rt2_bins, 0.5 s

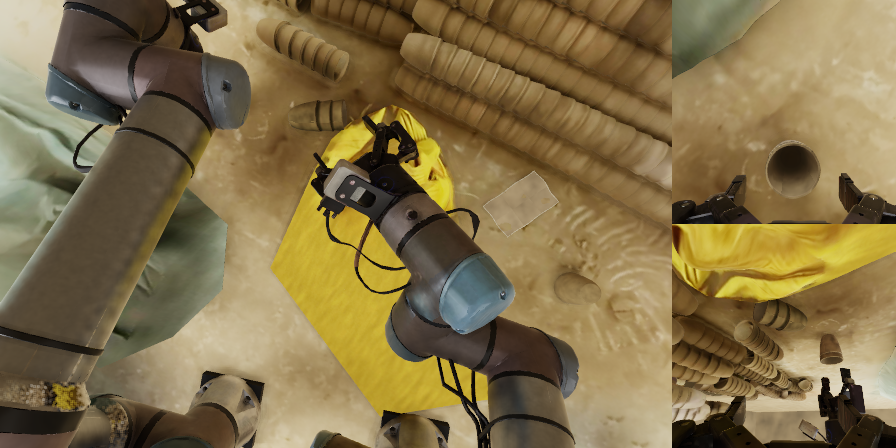R 566 26 231, 62 61 -50, -70 71 0, 87. L 661 301 116, -1 0 -100, 89 45 -1, 87. Camera 425 -35 744, 2 9 -100, 17 -98 -9

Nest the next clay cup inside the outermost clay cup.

0 128 128 128 128 128 128 1 128 128 142 128 128 128 0
